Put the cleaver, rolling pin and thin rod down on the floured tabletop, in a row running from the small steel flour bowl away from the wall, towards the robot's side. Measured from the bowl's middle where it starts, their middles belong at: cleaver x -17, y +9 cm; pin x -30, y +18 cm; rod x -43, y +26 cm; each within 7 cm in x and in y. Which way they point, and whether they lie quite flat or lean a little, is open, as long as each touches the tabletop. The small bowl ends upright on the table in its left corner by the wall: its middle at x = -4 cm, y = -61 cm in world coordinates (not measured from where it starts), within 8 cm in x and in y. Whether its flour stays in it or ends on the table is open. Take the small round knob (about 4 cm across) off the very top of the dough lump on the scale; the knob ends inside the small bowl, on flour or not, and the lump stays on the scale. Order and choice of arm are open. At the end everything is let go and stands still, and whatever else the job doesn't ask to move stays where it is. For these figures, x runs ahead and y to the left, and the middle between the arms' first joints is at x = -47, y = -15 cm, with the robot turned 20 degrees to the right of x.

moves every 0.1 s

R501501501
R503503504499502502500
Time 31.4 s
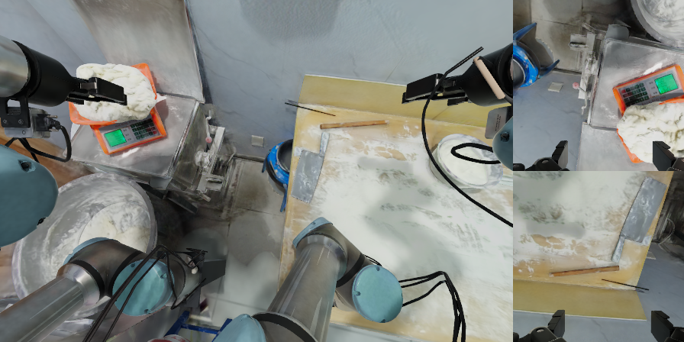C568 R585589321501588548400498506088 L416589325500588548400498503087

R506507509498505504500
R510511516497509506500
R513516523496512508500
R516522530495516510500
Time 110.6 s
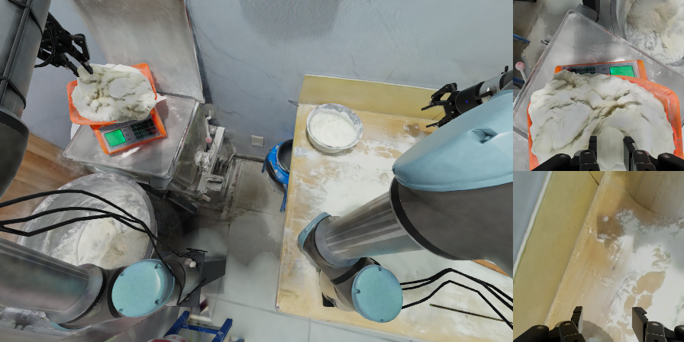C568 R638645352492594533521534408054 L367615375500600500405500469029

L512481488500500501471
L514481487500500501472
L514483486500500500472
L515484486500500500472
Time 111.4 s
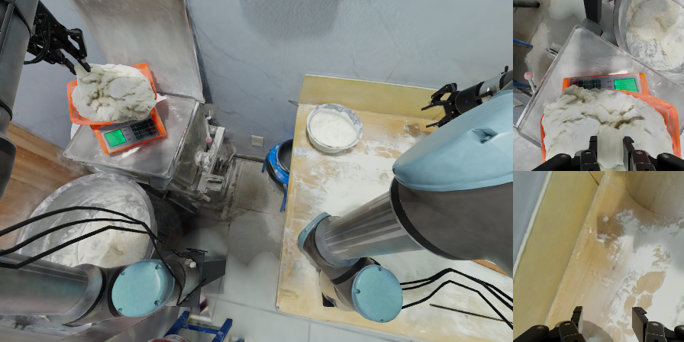C568 R638645352492594533521534408054 L373607369500600500405500469028

L515484485
L515484485
L511488489
L508491492
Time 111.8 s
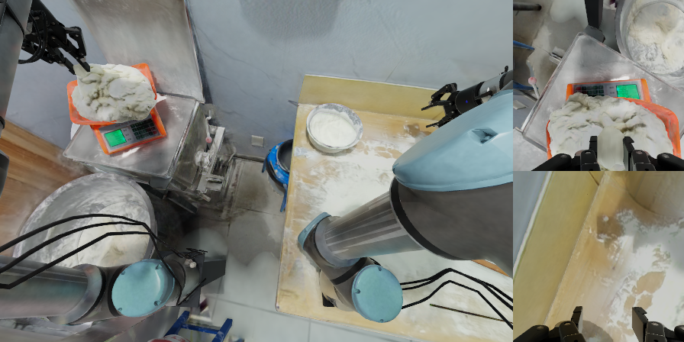C568 R638645352492594533521534408054 L376604366500600500405500469028

L505494495
L503496497
L502497498
L501497499
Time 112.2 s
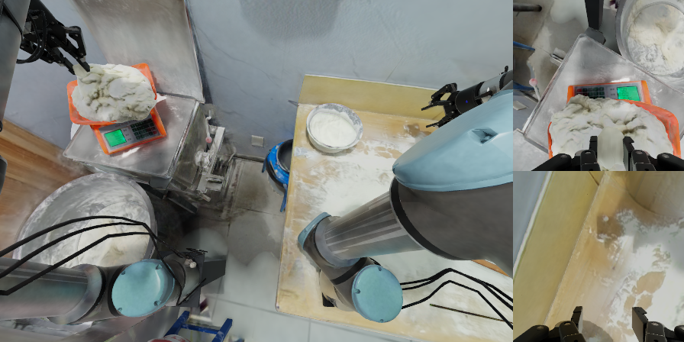C568 R638645352492594533521534408054 L377603364500600500405500469028

L501498499
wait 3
L505501505
L520507516500502500490
L544515532500504500490
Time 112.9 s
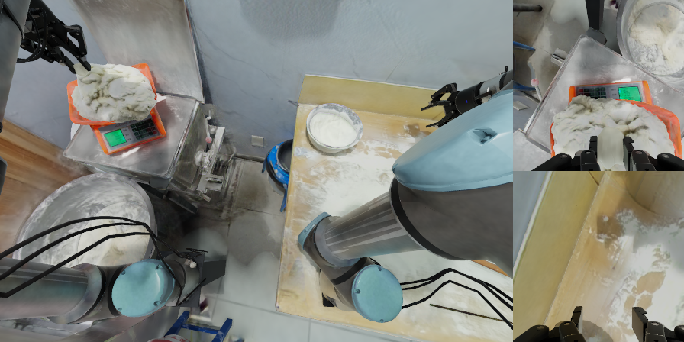C568 R638645352492594533521534408054 L379603365500600500405500469028

L576526550500507500490
L611537564500510500490
L596532553500509500490
L623540557500511500490
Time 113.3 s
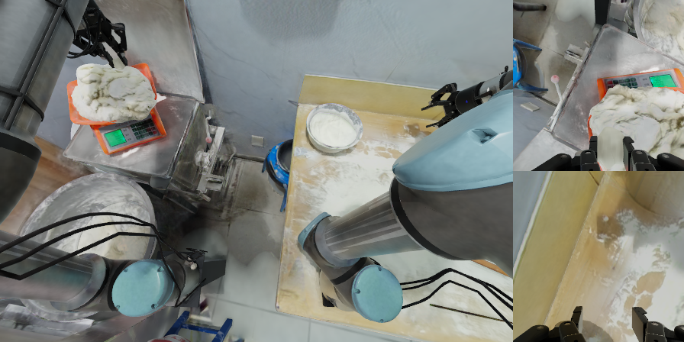C568 R638645352492594533521534408054 L397609376500600500403500475028

L594531541500508500490
L628540543500510500490
L600532531500508500490
L640543531500511500490
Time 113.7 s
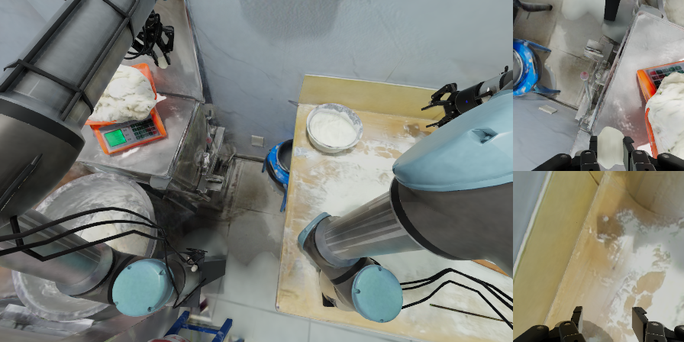C568 R638645352492594533521534408054 L427618388500600500401500484028

L610534521500509500490
L650546516500511500490
L617537509500509500490
L655548499500511500490
